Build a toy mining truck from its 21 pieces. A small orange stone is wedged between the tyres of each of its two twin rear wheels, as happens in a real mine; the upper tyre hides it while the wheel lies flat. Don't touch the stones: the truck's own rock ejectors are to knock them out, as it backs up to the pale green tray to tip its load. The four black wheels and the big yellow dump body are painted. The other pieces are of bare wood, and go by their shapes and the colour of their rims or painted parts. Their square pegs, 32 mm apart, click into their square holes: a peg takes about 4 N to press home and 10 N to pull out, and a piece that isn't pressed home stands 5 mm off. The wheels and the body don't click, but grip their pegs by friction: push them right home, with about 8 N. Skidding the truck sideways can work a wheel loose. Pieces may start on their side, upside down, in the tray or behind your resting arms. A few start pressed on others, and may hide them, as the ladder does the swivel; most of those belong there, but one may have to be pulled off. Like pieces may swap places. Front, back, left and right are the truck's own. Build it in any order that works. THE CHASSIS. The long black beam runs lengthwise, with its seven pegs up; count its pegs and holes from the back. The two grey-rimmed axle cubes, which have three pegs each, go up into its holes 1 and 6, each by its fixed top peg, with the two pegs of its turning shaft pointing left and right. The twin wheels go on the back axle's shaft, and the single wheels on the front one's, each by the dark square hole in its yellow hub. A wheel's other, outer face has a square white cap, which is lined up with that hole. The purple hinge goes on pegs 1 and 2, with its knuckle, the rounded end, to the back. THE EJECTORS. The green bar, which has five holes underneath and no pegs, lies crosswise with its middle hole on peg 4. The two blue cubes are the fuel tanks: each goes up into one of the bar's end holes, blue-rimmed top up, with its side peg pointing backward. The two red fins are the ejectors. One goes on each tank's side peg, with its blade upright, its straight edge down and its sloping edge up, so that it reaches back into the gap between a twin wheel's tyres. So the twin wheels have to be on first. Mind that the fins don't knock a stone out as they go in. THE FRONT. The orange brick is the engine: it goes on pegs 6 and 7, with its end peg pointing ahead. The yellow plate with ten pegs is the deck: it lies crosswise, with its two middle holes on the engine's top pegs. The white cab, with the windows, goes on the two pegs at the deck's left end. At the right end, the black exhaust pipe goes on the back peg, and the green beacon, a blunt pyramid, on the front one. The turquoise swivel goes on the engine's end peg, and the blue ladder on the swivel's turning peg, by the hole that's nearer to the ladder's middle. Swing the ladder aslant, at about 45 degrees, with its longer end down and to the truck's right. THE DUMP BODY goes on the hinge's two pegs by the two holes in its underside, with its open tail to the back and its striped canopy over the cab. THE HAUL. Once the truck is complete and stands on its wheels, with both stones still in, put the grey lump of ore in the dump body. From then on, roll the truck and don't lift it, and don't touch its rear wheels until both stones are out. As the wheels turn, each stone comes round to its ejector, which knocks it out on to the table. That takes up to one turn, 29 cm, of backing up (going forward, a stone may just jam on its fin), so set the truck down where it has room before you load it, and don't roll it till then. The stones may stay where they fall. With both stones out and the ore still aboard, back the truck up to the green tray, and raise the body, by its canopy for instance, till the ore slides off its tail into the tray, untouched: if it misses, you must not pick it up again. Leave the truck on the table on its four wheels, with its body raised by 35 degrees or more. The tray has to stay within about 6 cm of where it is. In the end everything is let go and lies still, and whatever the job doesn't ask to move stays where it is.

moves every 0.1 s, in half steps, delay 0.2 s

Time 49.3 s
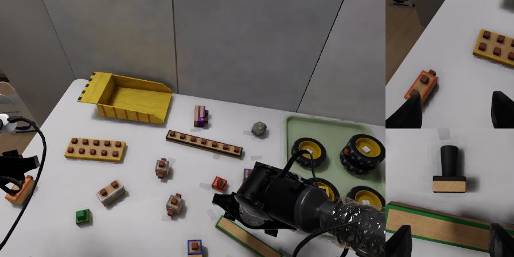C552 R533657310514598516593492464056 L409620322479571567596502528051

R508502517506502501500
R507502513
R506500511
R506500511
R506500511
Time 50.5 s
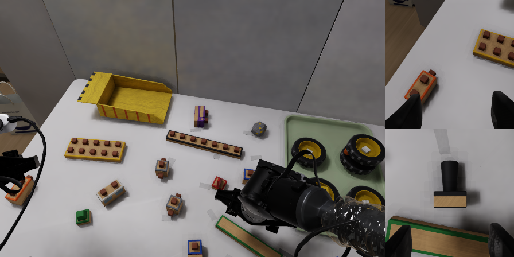C552 R534658313514597519592495462056 L409620322479571567596502528051

R503514504
R504528507
R504542511
R505548513
R505546513
R502544512
R502536510
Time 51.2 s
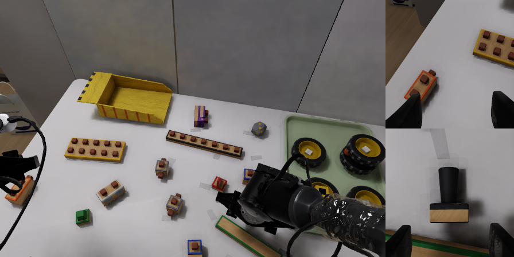C552 R535665315514597519592494462056 L409620322479571567596502528051

R502530510
R502522508
R501518506
R500510502
R500504500
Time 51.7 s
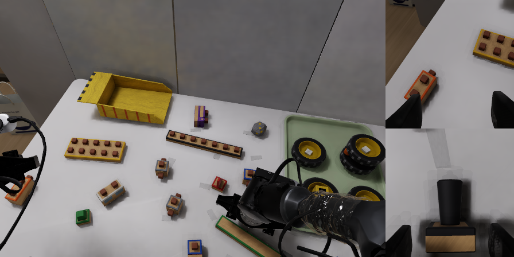C552 R536672316514597519592495462056 L409620322479571567596502528051

R500502500500502500460
R500500500500502500460
R500500500500500500460
R500500500500500500470
R500500500500500500471
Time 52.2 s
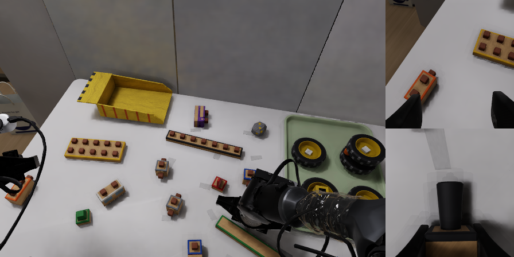C552 R536673317514597519592495461031 L409620322479571567596502528051

R500498500500500500471
R500488500
R500478500
R500464500
R498448500
R498444502
R496446503
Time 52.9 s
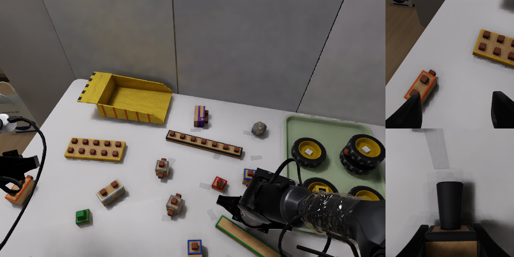C552 R536672316514597519592494462031 L409620322479571567596502528051

R495462503
R495474503
R494482501
R494484501
R495484503
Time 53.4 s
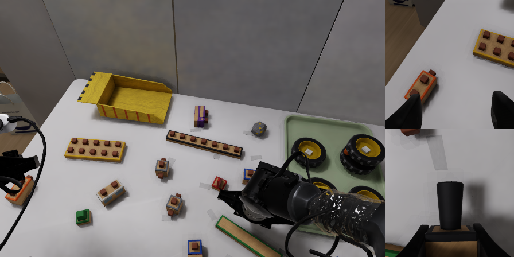C552 R537665316514597519592494462030 L409620322479571567596502528051

R495484503
R494484501
R494484501
R495484503
R495484503
R494486501
R494486501
R495486503
R495478503503496504490
R496472503505492505490
R493464506512484510490
R489462506515480513490
R482458512520472516490 L512500508497506496500
R477452517526466517490 L521498514495510495500
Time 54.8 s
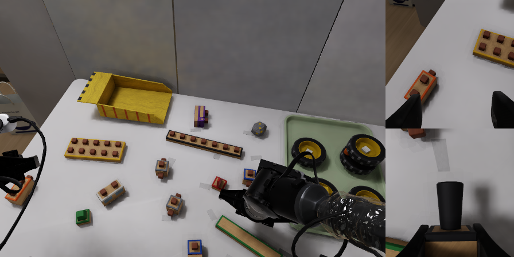C552 R537663317513597521594496465030 L409620322479571567596502528051

R475448519528464519490 L540494524492518491500
R474448520532462518490 L554492532489526488500
R474446522534462515490 L567492535485530485500
R474446520533464513490 L578494539482536483500
R479456517526474509490 L561496528485528489500
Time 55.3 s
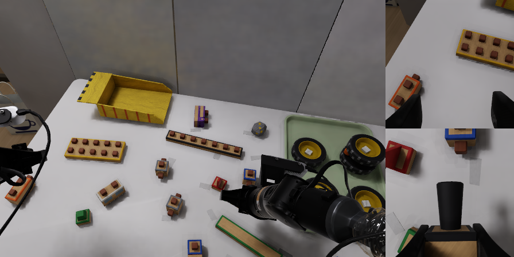C552 R533656319495593537598510486030 L413619325486573567598500520051

R481456514526476507490 L565498525485528489500
R481454514528474506490 L573498526483532489500
R484458512526476507490 L566498521485528489500
R482454512528476506490 L572498520485530489500
R482452512530474506490 L579498518485532489500
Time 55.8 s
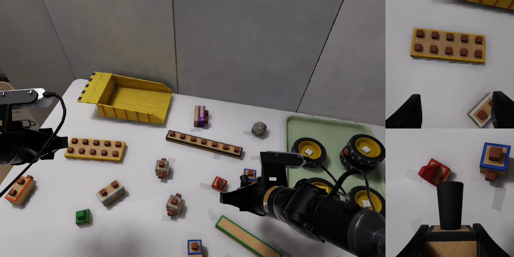C552 R529648322480584551598518510030 L427617332509579560600491498051

R482454512528478504490 L573498515486530491500
R482454510529476504490 L576498511485530489500
R482452510531476504490 L582500509483532489500
R483454508529478504490 L575500507486530491500
R483452508531478504490 L580500503486530491500
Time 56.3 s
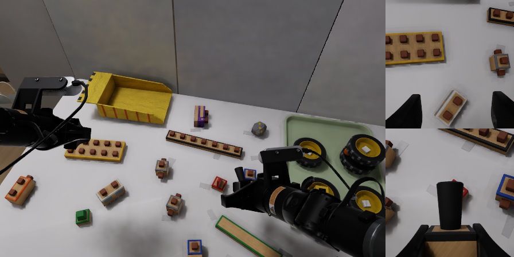C552 R526642324469574559595517527030 L441617337526583550596483479051

R483452506533480503490 L586500500483532489500
R485454505531484504490 L580502500486530491500
R487454507533484503490 L583502495486532491500
R487454507533482503490 L586502492484534491500
R487456505531482504490 L581500489486532491500
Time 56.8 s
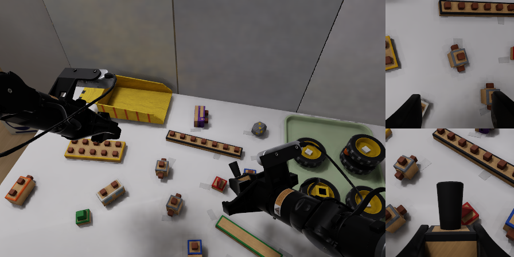C552 R523636325459563566589511545030 L456616339540584536589474462051

R486456503533482501490 L585502484485532489500
R486458503535482499490 L588502481485534489500
R488460502535482499490 L584502480486532491500
R490462502535484499490 L585502476484532491500
R490466500536484498490 L586502472484534491500
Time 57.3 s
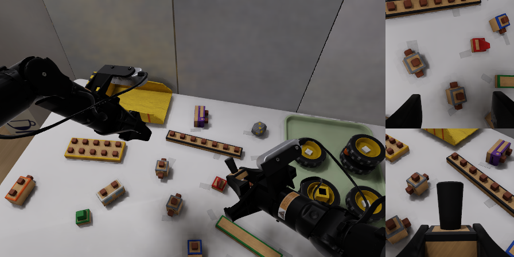C552 R521632325451552571583503555030 L471616338551583522578466448051

R490470500534484497490 L583504468486532491500
R490478502534484495490 L582504464486532491500
R490486502534486495490 L584504462486534491500
R490488500532486495490 L572502464486530493500
R492492502529488494490 L566502462486528493500
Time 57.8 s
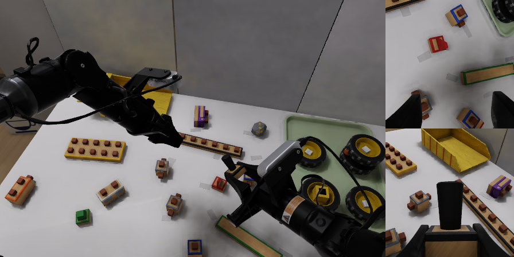C552 R519627325443536574575487564030 L489617335560580503563456436051

R495494503527490494490 L560504463488526492500
R495498503525492495490 L554504466488522492500
R495502503522492495490 L545506470491518494500
R495504505520494496490 L537508474493516495500
R497502507516496497490 L532508475493514497500
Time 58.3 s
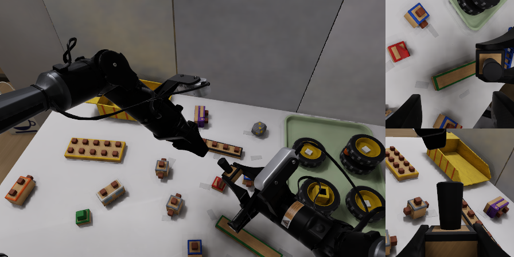C552 R518628325438527574569472567030 L501618330563577489550449430051

R497500505514496497490 L526506478494512499500
R499498504512498499490 L519504484494508499500
R497500505510498500490 L515506485496506499500
R497504507510498498490 L515508485496506499500
R497506507510498498490 L516508487496506499500
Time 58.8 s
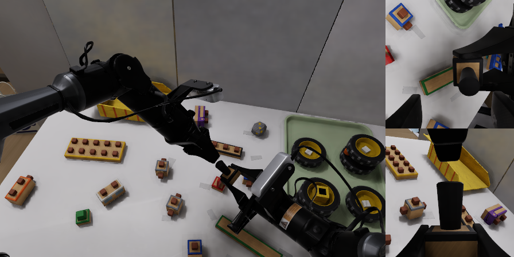C552 R517630325437523574566465567030 L506619328564576484545447428051

R498506509510498498490 L516512487494506499500
R499500506508500500490 L512510487496506501500
R499494506506500501490 L508506490
R499490504506500501490 L507504492
R501490504 L505504495
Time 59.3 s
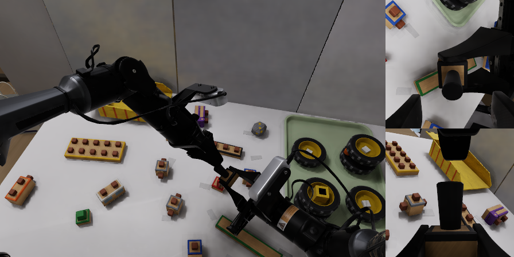C552 R516633326436522574564462567030 L507620326564575482543446428051

R499490504 L505502495
R499490504 L505504493
R499490504 L505502495
R499490504 L505502495
R501490504 L505504495
R501490504 L505504495
R501494504 L505502495
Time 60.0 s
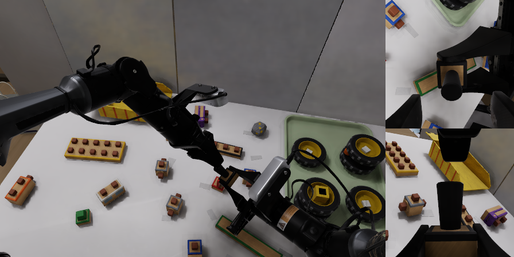C552 R516633326436521574564461567030 L507620326563575481543446428051

R501494504 L505502493
R501494504 L505502493
R501494504 L505502495
R499494504 L505502495
R498494502 L505502495
R498494502 L505502495
R498494502 L505502495
R498496502 L505502493
R498494502 L503502495
R498494502
R498496502
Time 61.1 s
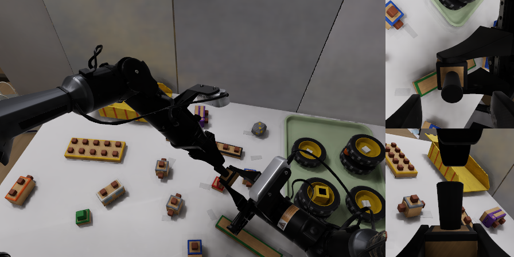C552 R516633326436521574564461566030 L508620326563575481543445428051

R498496502
R498496502 L509512496
R498496502 L517524494
R498496502 L525536491500500498500
R500496502 L527540490
R500496502 L519532492
L517528492
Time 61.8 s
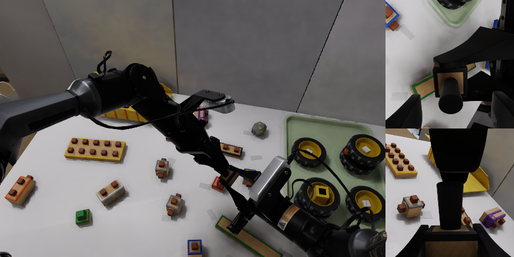C552 R516633326436520574564461566031 L511624325563575480542445427051

L517526492
L515524493
L509518494
L507516494
L507516494
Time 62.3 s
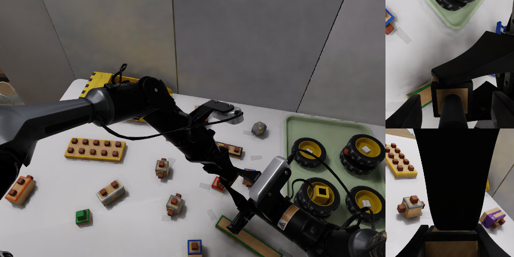C552 R516633326436520574564461566031 L515628324564574480541445427051

L509518494
L507516494
L505516495
L505516495
L503512495
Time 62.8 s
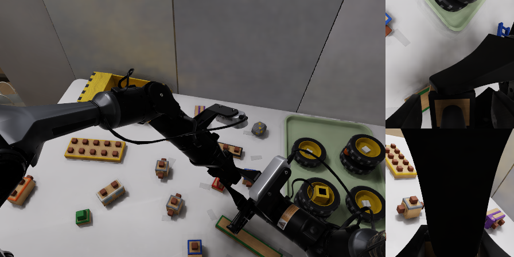C552 R516632326436520574564461566031 L517631323564574480541445427051

L501510496
L497506496498498500460
L497506496498498500460
L497506496498498500464
L499504496498500500470
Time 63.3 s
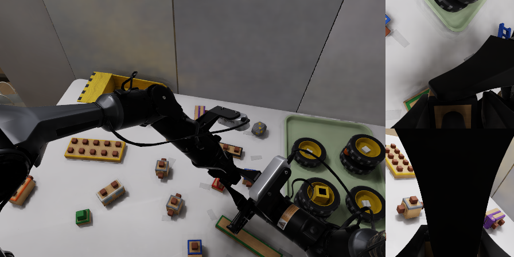C552 R516632326436520574564461566031 L518632323564574480541445427037

L499504494498500500470
L499504494498500500470
L499504494
L499504494
L499504494
L499504494
L499504494
L499504494
L499502494
L499502496
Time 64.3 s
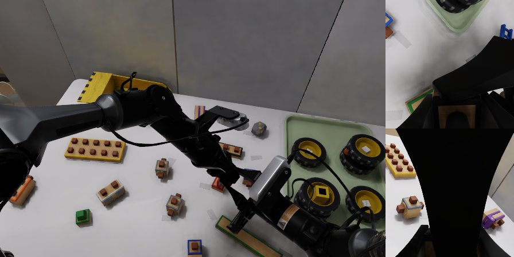C552 R516632326436520574564460566031 L518632323564574481542445427030

L499502496
L499502496
L499502496
L499502496
L499502496
L499502496
L499502496
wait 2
R500500500500500502521
R500500500500500502521
R500498500500500502517
L500496508
R500506500 L498494511
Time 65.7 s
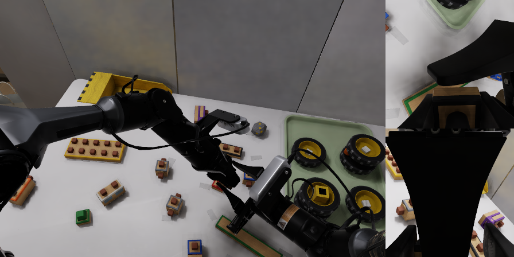C552 R516632326435519574564460566048 L518633322564575480542445428030

R500506500 L498494511
R500506500 L500496508
R500506500 L500496508
R500506500 L500496508
R500506500 L500496508
R502506500 L499496506
R502506502 L500496508
R502504500 L499496506
R500504500 L499496506
R500506500 L499496506
R500506500 L499496506
R500504500 L499496506
R500504500 L501496506
R502506500 L501496504
R502506502 L500496502
R502506500
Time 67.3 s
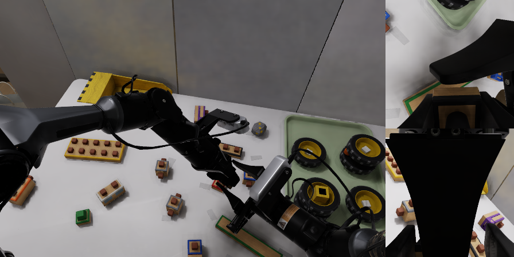C552 R516632326435519574564460566050 L518633322564575480542445428030

R500506500
R512500489 L490506510499496504490
R524494477 L478516521498492509490
R535490452498498498500 L459526537495488517490
R540490430495494497500 L447534548495484524490
R530496440495494497500 L456530536496488519490
R517492435494492491500 L452532535496488519490
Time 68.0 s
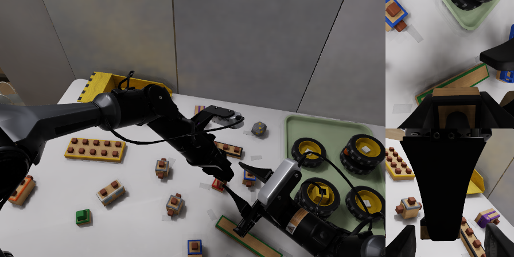C552 R519630324436518575565461565050 L515634325562576483547446430030

R509488425492492483500 L447532538496486521490
R507486417492490479500 L439536541495484524490
R522478432495500477500 L432536545495480526490
R536466446501508477500 L430534545495480526490
R547460460505516476500 L429532543495480526490
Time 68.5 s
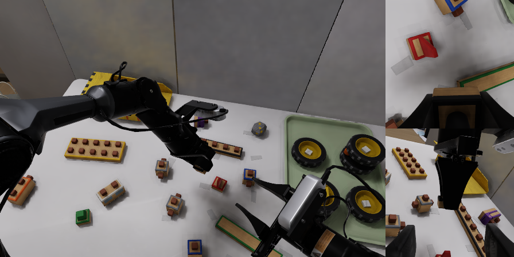C552 R524622310434522572560457568050 L503640335551585488563453438030

R556460474505522483500 L427532542495478526490
R563460487503528487500 L425530540496478528490
R562452495506530491500 L424530538495478526490
R566452501505532495500 L422528539495478526490
R568454504502532498500 L420526537495478526490
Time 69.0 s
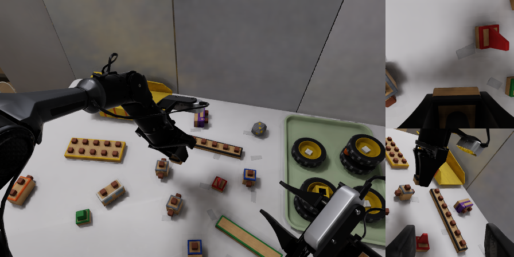C552 R534611303446523581562447557050 L489645344537593493579465450030

R568458504500534502500 L422524535497478525490
R567468506495534503500 L419522531497478525490
R567478508492534502500 L417522532497478525490
R563484509491532504500 L418520529497478525490
R563496509483534506500 L416518528497476525490
